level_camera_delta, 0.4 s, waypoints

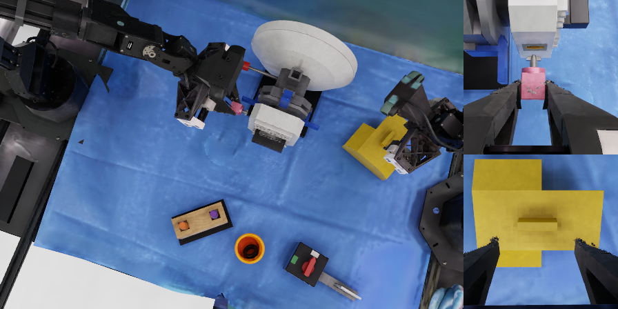R 341 808 203, -16 96 21, 66 -5 75, 58. L 4 741 246, 60 76 -25, -40 2 -92, 17. Camera 911, 0 98 20, 100 0 0

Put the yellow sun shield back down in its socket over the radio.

R500501501500500500501 L502505499499499501483
